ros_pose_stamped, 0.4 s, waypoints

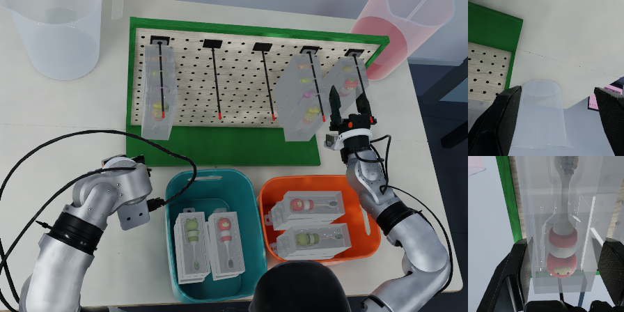R 463 -215 276, 100 5 7, -5 100 0, 48. L 308 229 214, 43 17 -89, -36 93 1, 60. Camera 8 211 978, 39 -24 -89, -7 -97 23
right_pose: {position: {x: 0.4634, y: -0.2148, z: 0.2757}, orientation: {x: -0.018, y: 0.681, z: 0.020, w: 0.731}}
right_gripper: {position: 0.0484}
left_pose: {position: {x: 0.3077, y: 0.2292, z: 0.2138}, orientation: {x: -0.178, y: 0.954, z: 0.047, w: 0.235}}
left_gripper: {position: 0.0605}

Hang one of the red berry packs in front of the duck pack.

right_pose: {position: {x: 0.4636, y: -0.2174, z: 0.2780}, orientation: {x: -0.016, y: 0.678, z: 0.011, w: 0.734}}
right_gripper: {position: 0.0682}
left_pose: {position: {x: 0.3080, y: 0.2289, z: 0.2139}, orientation: {x: -0.178, y: 0.954, z: 0.048, w: 0.235}}
left_gripper: {position: 0.0595}
